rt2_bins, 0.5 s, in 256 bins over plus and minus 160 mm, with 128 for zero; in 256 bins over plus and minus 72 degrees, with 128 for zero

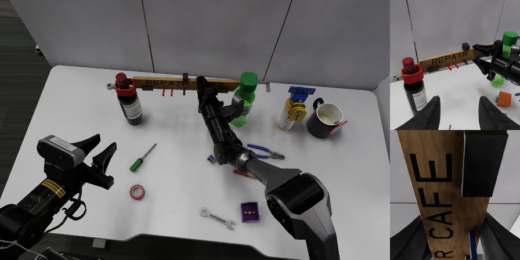R 520 36 197, 91 42 0, 0 0 -100, 46. L 243 217 343, 88 -34 -34, -36 -93 1, 36. Camera -4 -7 938, 46 5 -89, 12 -99 0

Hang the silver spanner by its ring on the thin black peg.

0 128 128 129 128 128 128 38 128 128 128 128 128 128 163
